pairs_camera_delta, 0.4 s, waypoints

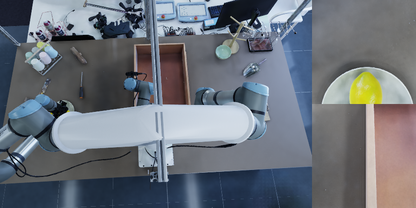R -161 -122 1581, 0 0 100, 100 -4 0, 49. L -712 67 1589, 1 30 95, -46 85 -27, 87. Camera 1633, 0 -31 -95

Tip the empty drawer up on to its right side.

R: position x=-2 y=-3 z=+39 grip=+1 | L: position x=+0 y=+0 z=+0 rotation rx=-0.1 ry=-0.1 rz=-0.1 grip=-1
